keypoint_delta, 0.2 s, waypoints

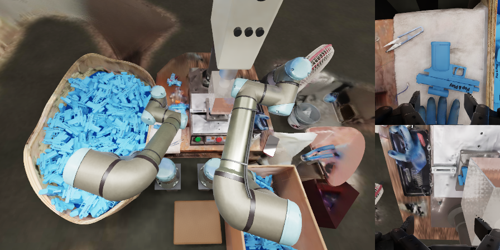R 380 660 572, 0 87 49, -100 1 -2, 87. L -136 964 526, 0 100 0, -100 0 8, 66. Camera 1082, 2 89 46, 100 -2 0

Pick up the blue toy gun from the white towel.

L499501499506500499497500500
